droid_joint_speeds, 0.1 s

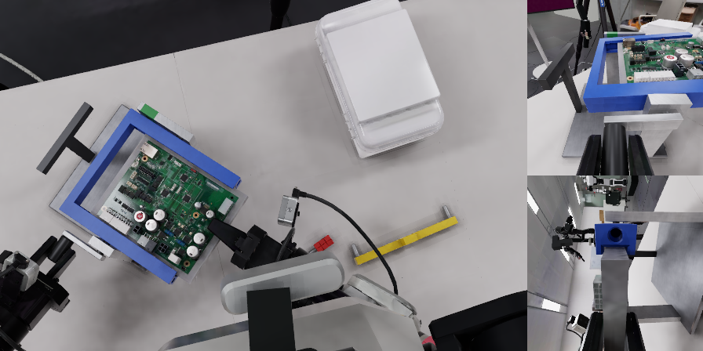R joints 4 -16 41 -89 3 -26 -3, 231 39 169, 72 69 -6, -4 -5 -100, 15. L joints 9 24 17 -87 -70 -63 17, 257 285 156, 64 -67 -37, -72 -69 0, 22. Camera 124 -9 1177, 17 -4 -98, -23 -97 0

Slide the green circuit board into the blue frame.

[-0.14, 0.13, -0.01, 0.13, 0.00, 0.06, 0.00, 1.00, 0.00, 0.00, 0.00, 0.00, 0.00, 0.00, 0.00, 1.00]
